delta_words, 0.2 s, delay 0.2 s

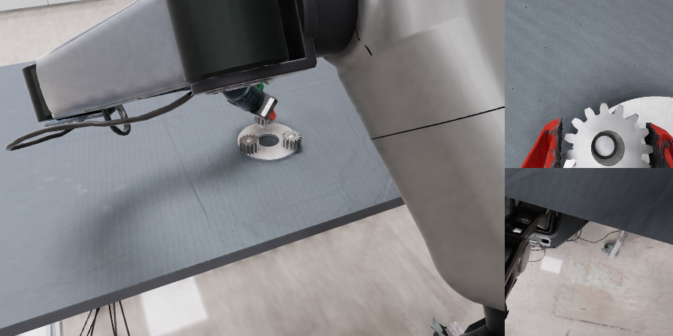R 360 396 678, 13 94 -31, 77 10 63, 98. L 28 537 801, 43 76 50, 76 0 -65, 42. Camera 579, 0 66 75, 100 0 0

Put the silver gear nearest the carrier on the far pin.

L left 1 down 7 tipaway 0 close 42
